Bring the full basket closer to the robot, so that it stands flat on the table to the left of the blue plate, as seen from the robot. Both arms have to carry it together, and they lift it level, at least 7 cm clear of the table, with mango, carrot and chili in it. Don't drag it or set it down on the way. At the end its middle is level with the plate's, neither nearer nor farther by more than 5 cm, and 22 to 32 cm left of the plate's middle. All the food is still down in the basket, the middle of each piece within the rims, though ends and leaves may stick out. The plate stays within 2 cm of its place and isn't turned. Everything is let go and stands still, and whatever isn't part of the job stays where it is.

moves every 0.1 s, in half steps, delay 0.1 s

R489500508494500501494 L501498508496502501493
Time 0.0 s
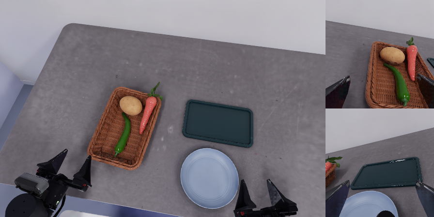C564 R568656270491515598595531504088 L439658289532519593593476473088

R476498513490498503494 L502498516490504501493
R455490528485500506489 L506490531482508500490
R441484540479500507492 L510484543478512501493
R427486553473502510490 L512486555474516502490
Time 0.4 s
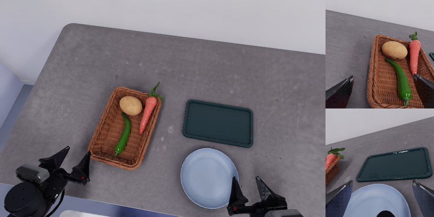C564 R560658273487527595594533504078 L439659293533530589593473474077

R415488558469504512493 L512490561470518502492
R404496562467502513489 L513498567466518503489
R398504565465502513492 L513504567464520503493
R396514563461500513490 L513514565462520501490
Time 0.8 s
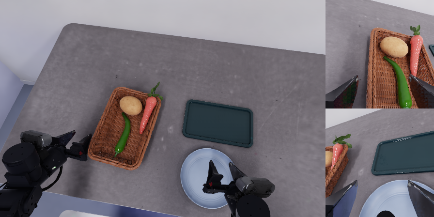C564 R542657285483547587593538498065 L440658306541549577591468473065

R395520561459500512493 L513520563460518502493
R395526559457498512490 L513522563458518502489
R395532557457496512493 L512526561458520502492
R395540555455496512494 L512534557456520502494
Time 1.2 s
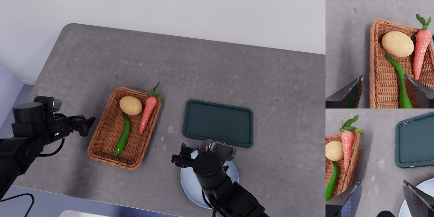C564 R521660297478565572590543489053 L442660320547567558588461473052

R394544553453496511500 L512538555454520502500
R413544540457496510500 L510538543458518502500
R431542530463496507500 L512536531462516499500
R458534518472498504500 L510528515472514500500
